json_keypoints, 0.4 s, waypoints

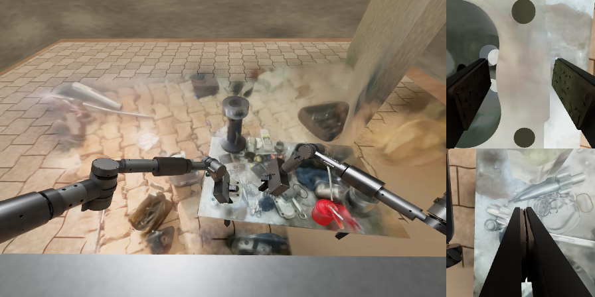R 528 -179 141, 0 41 -91, 100 -7 -3, 0. L 528 -27 62, -2 -34 -94, -100 6 0, 54. Base. Camera 85 2 919, 67 1 -74, 1 -100 0
{"right": {"points": [528.3, -227.2, 250.9, 518.2, -177.9, 141.6, 538.1, -179.3, 140.9]}, "left": {"points": [530.3, 13.5, 175.4, 491.6, -24.9, 62.3, 565.1, -29.1, 62.6]}, "base": [0.0, 0.0, 0.000]}

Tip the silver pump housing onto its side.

{"right": {"points": [528.2, -227.1, 250.9, 518.3, -177.8, 141.5, 538.2, -179.2, 140.9]}, "left": {"points": [527.9, 11.1, 173.9, 508.7, -28.9, 61.1, 542.3, -30.5, 61.0]}}
